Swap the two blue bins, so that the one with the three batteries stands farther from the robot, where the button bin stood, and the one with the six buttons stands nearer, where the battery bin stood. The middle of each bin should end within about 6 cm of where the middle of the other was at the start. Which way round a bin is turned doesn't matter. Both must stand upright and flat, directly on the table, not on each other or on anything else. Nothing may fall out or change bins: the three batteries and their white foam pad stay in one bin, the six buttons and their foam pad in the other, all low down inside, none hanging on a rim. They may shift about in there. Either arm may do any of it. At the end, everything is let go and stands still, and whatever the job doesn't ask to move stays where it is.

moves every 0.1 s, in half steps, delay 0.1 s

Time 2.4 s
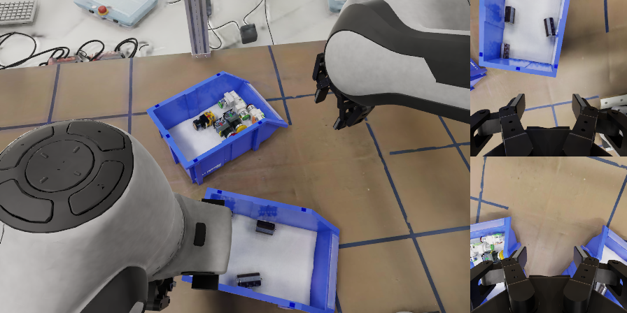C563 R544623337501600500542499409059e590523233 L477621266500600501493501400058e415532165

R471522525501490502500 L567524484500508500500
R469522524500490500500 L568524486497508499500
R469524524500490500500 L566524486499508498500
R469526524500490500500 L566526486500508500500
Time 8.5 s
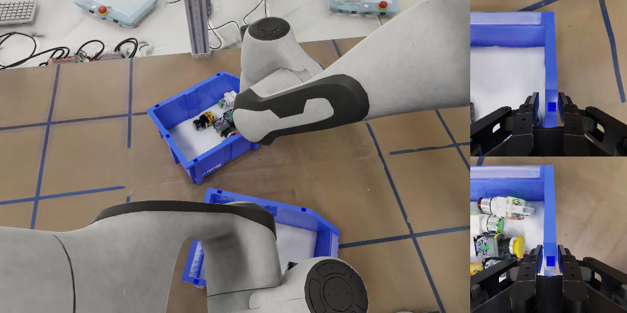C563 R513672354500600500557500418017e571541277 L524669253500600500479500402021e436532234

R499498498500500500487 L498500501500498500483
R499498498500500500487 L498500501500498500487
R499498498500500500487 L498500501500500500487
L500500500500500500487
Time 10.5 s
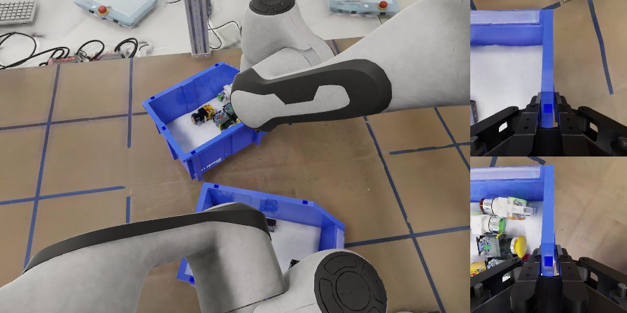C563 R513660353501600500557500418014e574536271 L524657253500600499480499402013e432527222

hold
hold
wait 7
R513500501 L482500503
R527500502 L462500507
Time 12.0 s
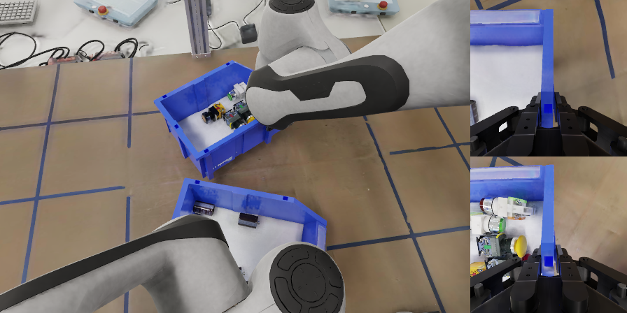C563 R521660354500600500557500418014e577535270 L511657255499600500480499402013e430525207

R550498495500502500490 L432500514
R547498494501504502490 L434500514
R546498490 L434500514
R546498490500504500490 L432498514
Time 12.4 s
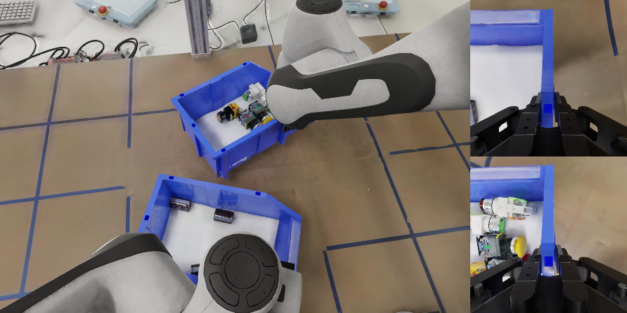C563 R531660353500600500555500417014e580532267 L497657258499600500480500402013e427524194

R544498486500506500490 L431500517
R542498487 L433500516
R542498485502506499490 L435500520
R540498482499508498490 L436498522
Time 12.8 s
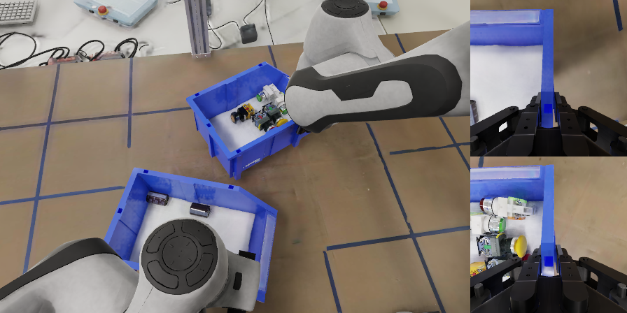C563 R540660351500600500552500415014e583530264 L483657261499600500480499402013e424525187

R536498483500508500490 L434498525
R536496481500508500490 L437500526
R534498478502508499490 L436500528
R531498475500510500490 L437500532
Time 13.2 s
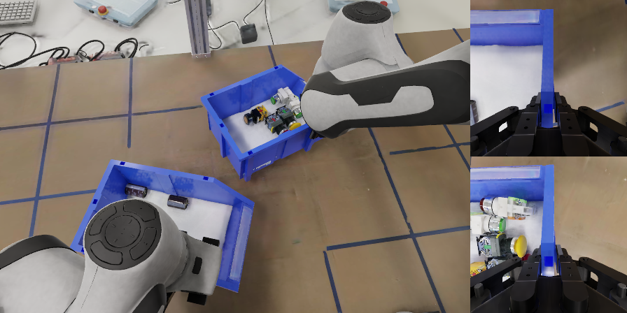C563 R548660348500600500547500412014e585528260 L470657266500600499480499402013e422525184

R525498472500512500490 L436498535
R527498472500512500490 L439500536
R522498469502512499490 L440500539
R519498466502512499490 L442500543
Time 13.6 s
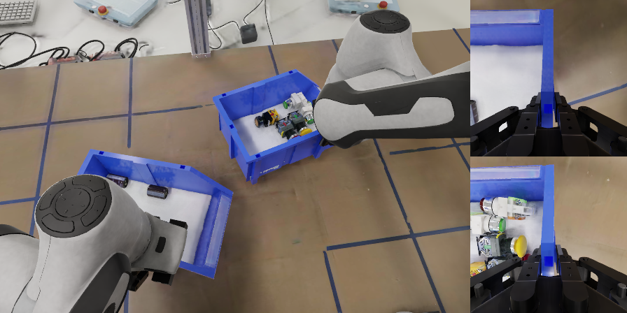C563 R553660342500600499539500408014e586527255 L457657273500600499480499402013e422525185

R514498464500512500490 L443502547
R514496464500514500490 L448502547
R508498462500514500490 L451502550
R506498461502514499490 L452500552
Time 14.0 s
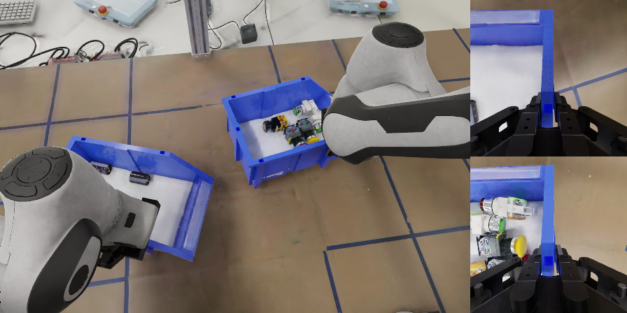C563 R556660335500600499530499405014e588525249 L446657282500600499480499402013e422524191

R500498457502516499490 L454502556
R499496455503516501490 L454502557
R496496454500514500490 L457502559
R494498453500516500490 L459502560
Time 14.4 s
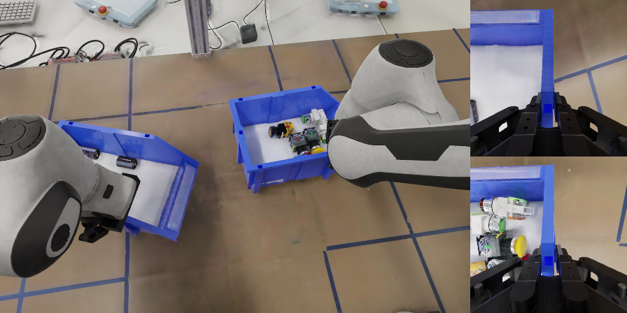C563 R557660327500600500519500402014e589524242 L436656293500600499480499402013e421523200

R489498451500516500490 L463502563
R486498450500516500490 L465502564
R483496447502516499490 L471502566
R480498446502516499490 L473502567
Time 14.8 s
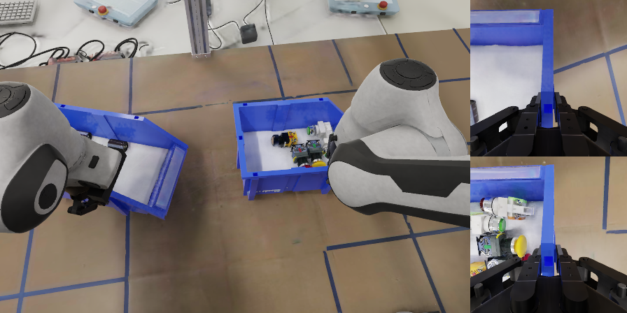C563 R554660317500600499508499400014e590523234 L428656305500600500480500402013e418523212

R478498440502516499490 L480502568
R475498439500518500490 L483502570
R471498439500518500490 L491502568
R469496439500516500490 L499504567
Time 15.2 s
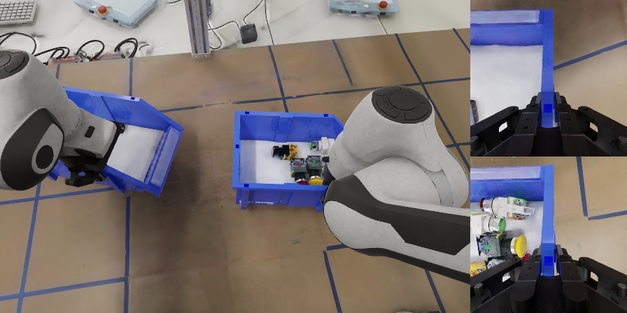C563 R549660305500600500495500400014e591523225 L425656319500600500480500402013e414525224

R468496437502516499490 L509504565
R470498437502516499490 L514504561
R468498437500514500490 L524502555
R466498438500512500490 L532502552
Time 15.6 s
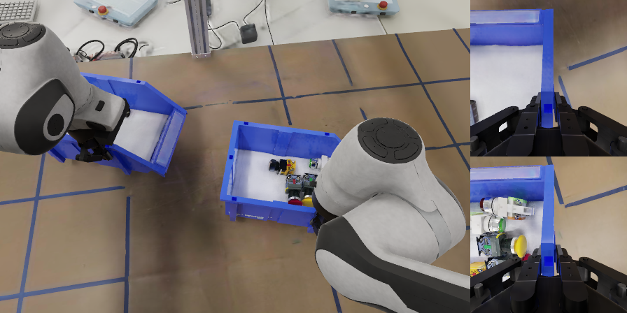C563 R542660292500600500484500401014e593524216 L427656332500600500480500402013e412529234

R465498441500512500490 L545502547
R467498440502512499490 L552504544
R470500443500510500490 L559504534
R472498447500508500490 L561504529
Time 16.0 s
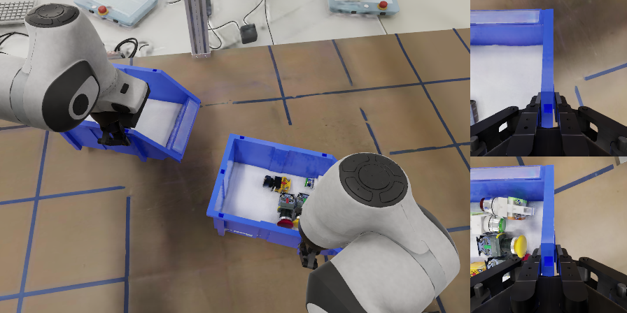C563 R535660280500600500475500403014e596525210 L437656341500600500480500402013e412532242

R475500454500506500490 L562504520
R476502458502506499490 L565504517
R480502461 L565504512
R480504463500504500490 L567504510
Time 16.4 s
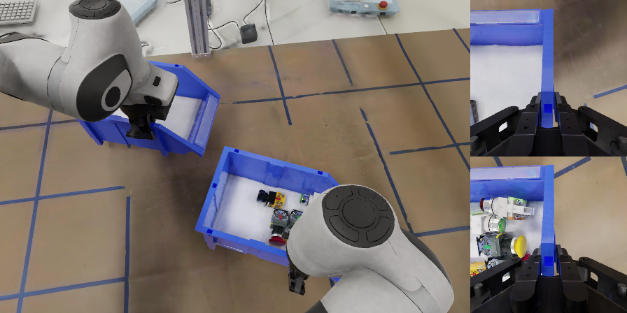C563 R529660270500600500471500404014e598526207 L451656344500600500480500402013e415535247

R483504468500506500490 L567506505
R483506470e497504486 L566506503
R482506471e495504487 L567506501
R482506471 L565506500
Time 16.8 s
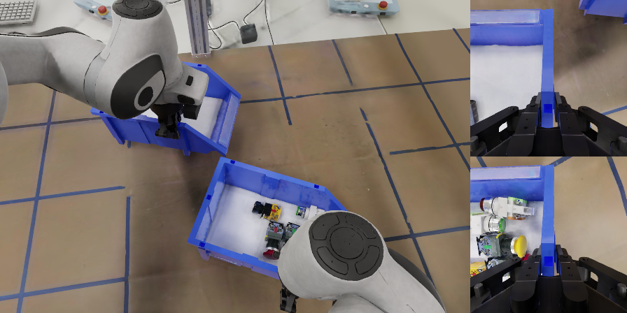C563 R526661263500600500469500405014e598527206 L465656345500600500480500402013e419538250

R486506476502504499490 L565510495
R486508476 L565512495
R487510477 L567514494
R487510477 L565516495
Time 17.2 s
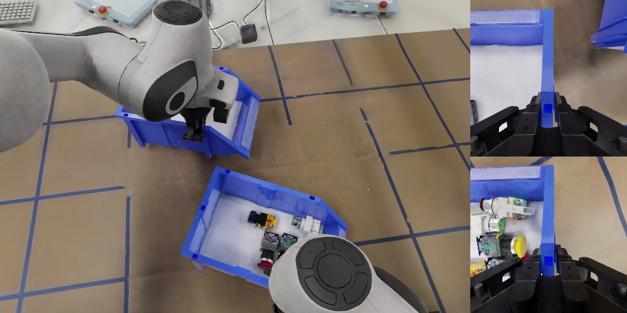C563 R522663258500600500468500405014e597527205 L480657343500600500480500402013e424541253

R490514480 L558522494
R491514484 L547526494
R494508491 L525518498
R496508495 L518518501
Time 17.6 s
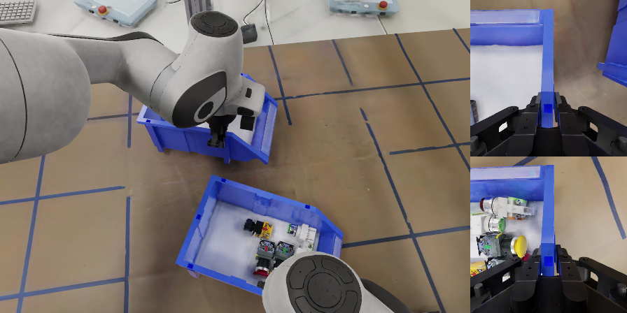C563 R520665254500600500468500405014e595526207 L491661341500600499480499402013e428544256

R496508495 L515520500
R498512494 L521524498
R498506496 L515518500
R500508500e490502497 L505514502
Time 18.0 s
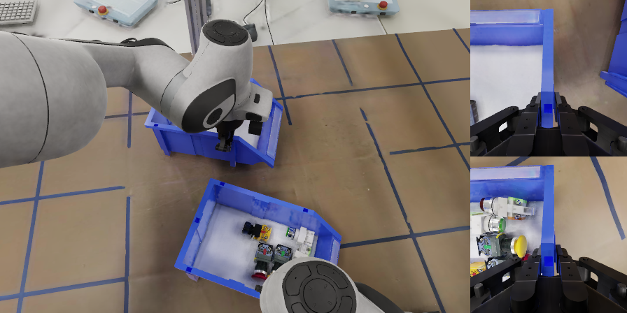C563 R520667253500600500468500405014e593526209 L495664341500600499480499402013e430546258

R500512500e485500500 L499516503
R500514500 L503522501
R498514501 L503522501
R499514503 L501522502
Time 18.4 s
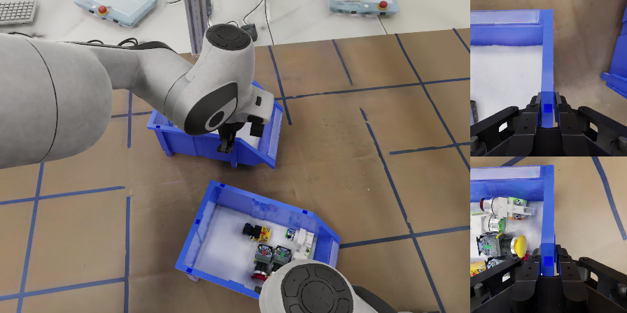C563 R520669252500600500468500405014e590526210 L496666341500600499480499402013e431547259

R501514502 L498524501
R503508501 L498520501
R504504498 L498512501
R504502500 L498508501
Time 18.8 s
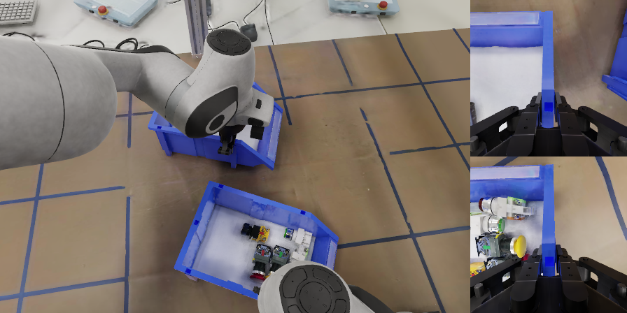C563 R519671253500600500468500405014e588525212 L496668341500600500480500402013e431548259

R504502500 L498508501
R504502500 L498508501
R504502500 L497508499
R504502500 L498508501
R504502498 L500506500
hold
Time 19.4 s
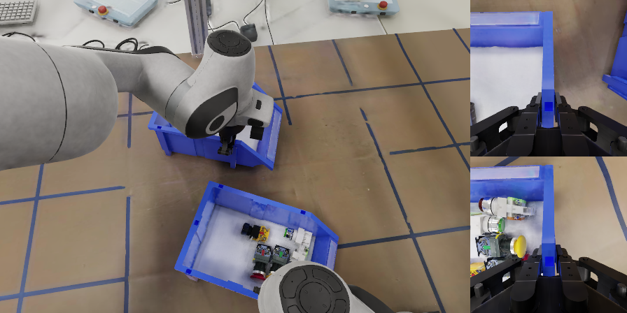C563 R519671253500600501468501405013e588525212 L496668341500600500480500402013e431548259

hold
hold
hold
R500502500498500501522 L500500500500500500522
R500500500498500501522 L500500500500500500522
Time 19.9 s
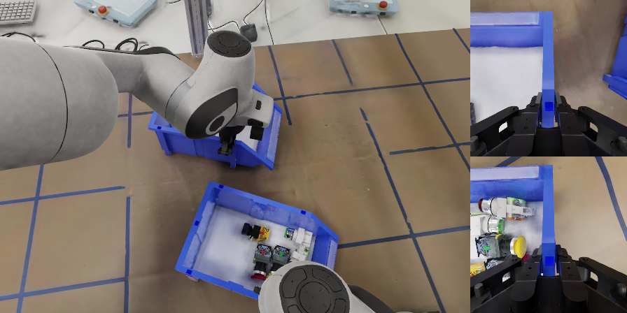C563 R520671253500600500468500405014e588525212 L496669341500600500480500402013e431548260

R500500500500500500521 L500500500500500500522
R499500498501500502512 L499500498500500500514
L499502498500500500506
hold
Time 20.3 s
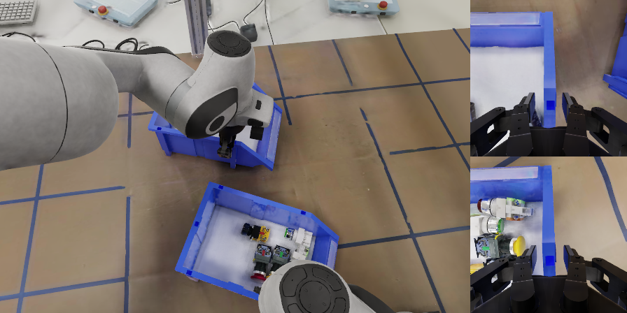C563 R520671252500600500467500406036e588525213 L496669341500600500480500402035e431548260

hold
hold
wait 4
R500474500500500500515 L500474500500500500515
R500450500500500500515 L500448500500500500515
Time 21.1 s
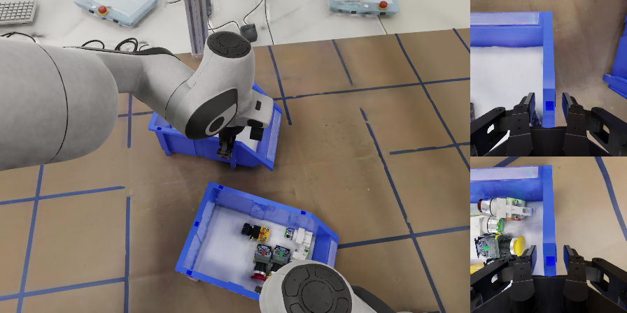C563 R520671253500600500467500406037e590526211 L496668341500600500480500402036e431547259

R499412498499500498512 L499412498498500501513
R500398496 L500396496497500499505
R502388499 L501388497
R504388500 L500388496
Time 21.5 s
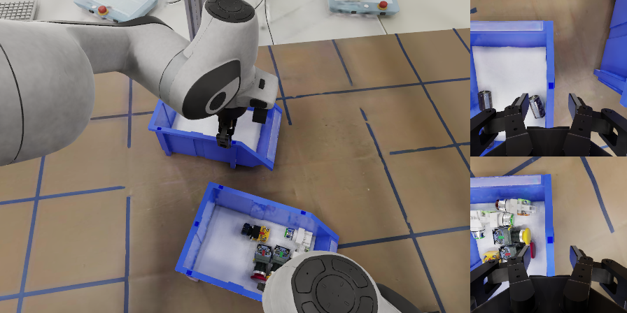C563 R519653253499600500467500406051e605531196 L496650342500600501480501402050e430542253

R504436500 L500436496
R503482501e505510487 L501484497
R503512503e491498499 L502516499
R500504504 L503508501
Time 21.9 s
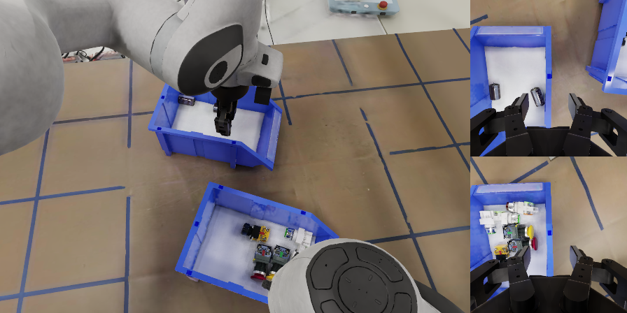C563 R520641252500600500467500405051e613537189 L495639341499600500480500402050e428538248

L500494500
hold
hold
hold
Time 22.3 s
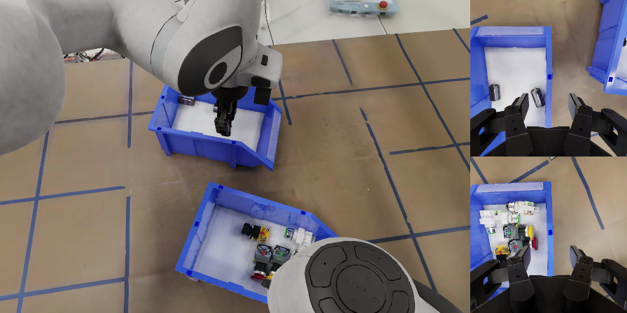C563 R520641253500600500467500406051e612537189 L495639341500600500480500402050e428538249

hold
hold
hold
hold
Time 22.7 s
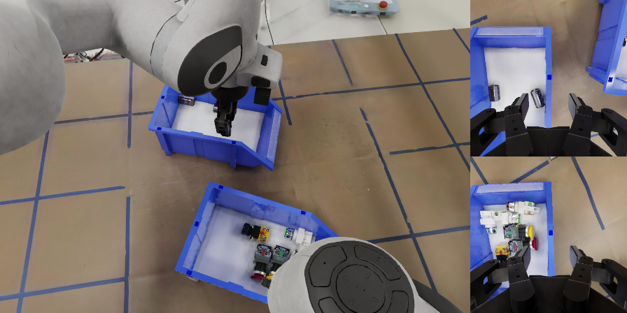C563 R520642253500600500467500406051e612537189 L495639341500600500480500402050e428538249

hold
hold
hold
hold
